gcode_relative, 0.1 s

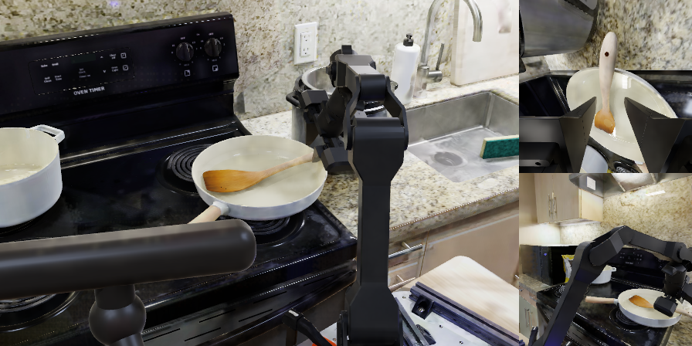R 455 -170 156, 48 10 -87, -88 13 -47, 40. Camera -427 386 741, 76 -37 -53, -44 -90 0

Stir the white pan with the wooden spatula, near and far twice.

G91 G1 X4.1 Y0.1 Z-3.1 A0.0 B0.0 C0.0 S41.1
